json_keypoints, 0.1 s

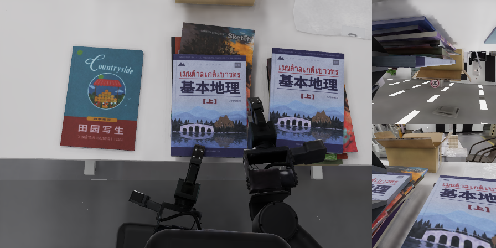R 422 -104 116, 85 16 -50, -49 -10 -87, 37. L 314 16 65, 98 -19 0, 0 0 100, 11. Camera 138 31 1152, 22 2 -98, 9 -100 0
{"right": {"points": [319.1, -123.0, 175.5, 435.4, -101.4, 140.5, 407.8, -106.9, 91.3]}, "left": {"points": [196.5, 38.5, 65.4, 314.4, 16.3, 80.8, 314.4, 16.2, 49.8]}}

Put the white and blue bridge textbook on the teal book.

{"right": {"points": [319.3, -123.0, 175.8, 435.5, -101.4, 140.8, 407.9, -106.8, 91.6]}, "left": {"points": [187.0, 50.4, 80.9, 305.0, 28.2, 90.8, 305.0, 28.2, 70.8]}}
